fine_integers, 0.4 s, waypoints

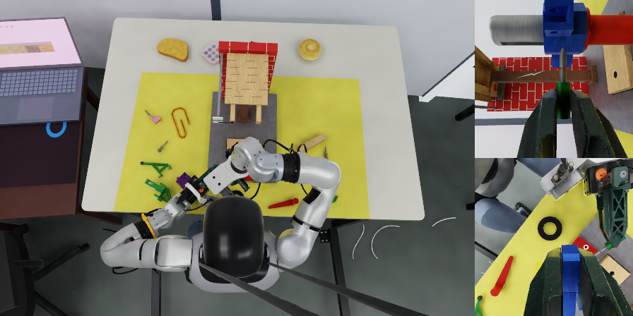R 184 9 205, -17 24 -96, 78 63 2, 10. L 243 50 113, 71 -70 -2, -1 2 -100, 10. Camera -5 0 1024, 30 -1 -96, 0 -100 1
18431,935,20549,-12355,-25935,-2114,991,24318,4974,11307,-7379,17768,-17379,1029

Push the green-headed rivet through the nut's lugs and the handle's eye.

17453,2844,16111,-10797,-26539,-1494,0,24025,4811,11500,-7295,17735,-17446,0
